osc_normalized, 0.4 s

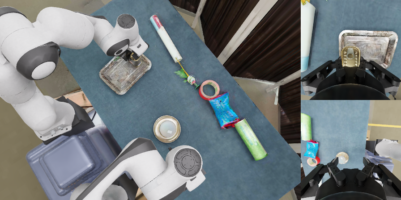R 330 -246 315, -2 -3 -100, -100 -4 2, 85. L 481 299 78, 1 1 -100, -97 -24 -1, 51. Camera 274 -166 1230, 12 18 -98, 82 -57 0

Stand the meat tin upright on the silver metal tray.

[0.000, 0.000, 0.000, 0.000, 0.000, 0.000, -1.00, -0.014, -0.005, -0.047, 0.002, -0.006, -0.002, 0.73]
